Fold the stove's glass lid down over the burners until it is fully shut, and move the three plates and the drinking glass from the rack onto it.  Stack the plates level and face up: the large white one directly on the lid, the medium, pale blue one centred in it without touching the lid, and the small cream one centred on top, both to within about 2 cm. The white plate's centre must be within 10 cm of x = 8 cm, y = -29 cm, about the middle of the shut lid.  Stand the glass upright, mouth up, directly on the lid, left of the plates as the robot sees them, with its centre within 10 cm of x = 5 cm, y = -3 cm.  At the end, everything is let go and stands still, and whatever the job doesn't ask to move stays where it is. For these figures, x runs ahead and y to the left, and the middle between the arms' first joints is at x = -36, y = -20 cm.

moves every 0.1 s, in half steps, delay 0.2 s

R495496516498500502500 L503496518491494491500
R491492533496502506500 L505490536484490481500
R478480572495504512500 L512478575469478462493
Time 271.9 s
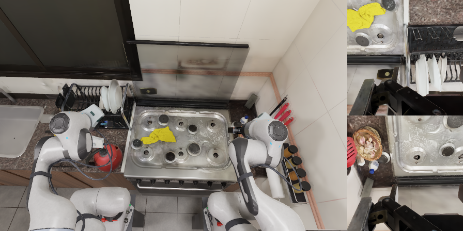C559 R589714357500589545400499502088e574667209 L412710362503588548400502502088e424667214

R467468609491506519500 L517468609454470448493
R454460646486506525500 L521460639441464439487
R450456671482508530500 L523458661434462433493
R447456687483508534500 L524460673432462431489
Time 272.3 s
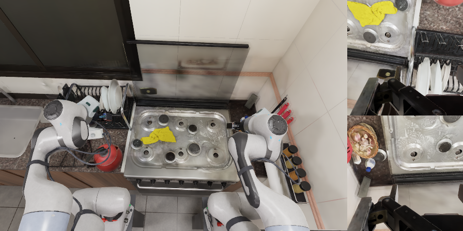C559 R586710365496590544400493504088e576660219 L414707370517592536404523487081e422657230

R449456693483510536500 L522460673432462433494
R449452691487512539500 L520456669434460433489
R447448683489512543500 L519450663435460435494
R444440675496512552495 L519446659437462435489
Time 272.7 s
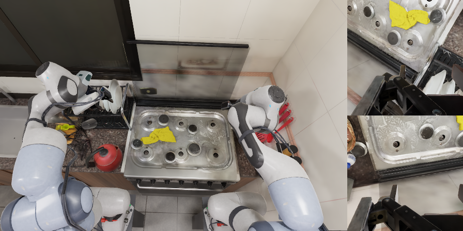C559 R578705391482590539403477508088e580647244 L417702392547588512423547457070e418644268

R441434667501514558495 L517446657439464437494
R441428663509514565484 L513450655439464439489
R441424659514512571489 L508452654439464439494
R439422659522514578479 L506456646441466441490
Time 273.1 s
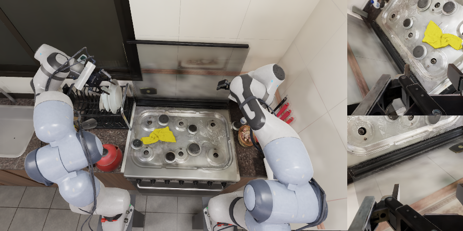C559 R569697415459581542415449516083e580643268 L422695414575567501455552427059e415650303

R441420659529518582489 L505458638443470442495
R440420657533520584479 L507462616450476450492
R444422655535524585489 L508462596458480457500
R449428643532522578482 L505466566469488468500
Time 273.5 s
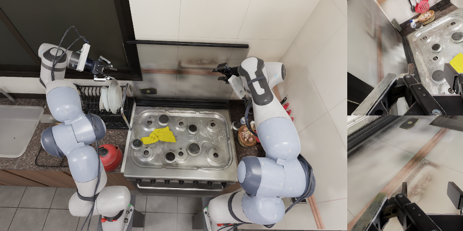C559 R559685437433549556448415513061e578644284 L423690436592539502486537408048e408664326

R456436630528522570492 L506466544478492478500
R465444609523518558488 L502470520487496487500
R467448591520514549495 L501472508493500493500
R475456568517510535494 L500474500496500494500
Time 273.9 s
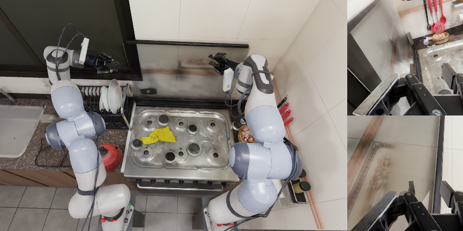C559 R552676456429511569487401503043e575647296 L424689445596527504497526403045e403673334

R484462549514506525500 L500476500498500494500
R493470533511504515500 L500480498498502494500
R498476520509502509500 L500482498498502494500
R499480514506502505500 L500486498
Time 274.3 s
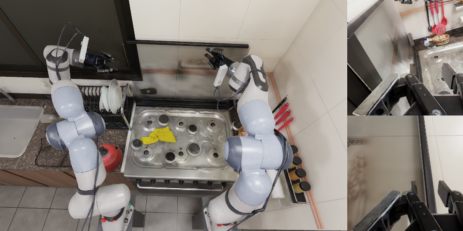C559 R548673464431497572503400498037e573649302 L424687446596527505498525403045e403674334

R501482510506502504500 L500494500
R499484510506500504500
R499486510
R499490508
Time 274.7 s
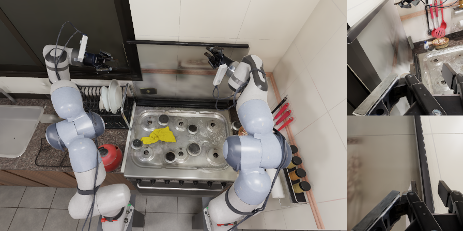C559 R548672464431495573504400497037e573650303 L424686445597525504497524403045e402675334

R501496508
R502498506
hold
hold
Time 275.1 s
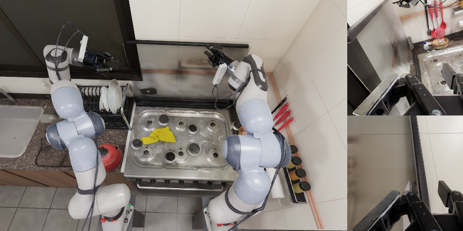C559 R548671465431493572505400495037e573650304 L425686445597525503497524403045e402675335

hold
hold
hold
R498496506
